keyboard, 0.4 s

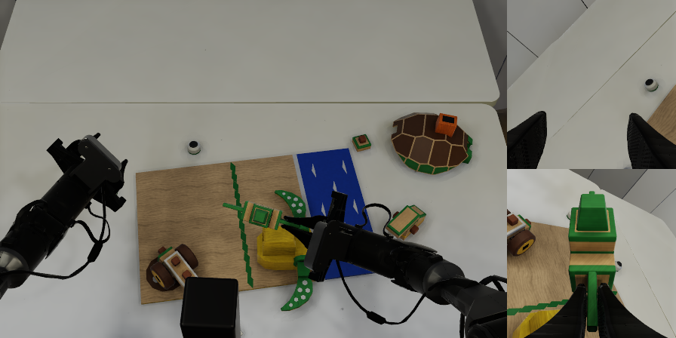R 62 892 519, -79 33 52, 27 -57 78, 5. L -245 837 624, 25 36 90, 69 59 -43, 54. Camera 1082, 0 82 58, 100 0 0

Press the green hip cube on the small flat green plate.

R> a22 r7 w40 k1 e5 j3 x5 L> d16 f5 k1 e4 l6
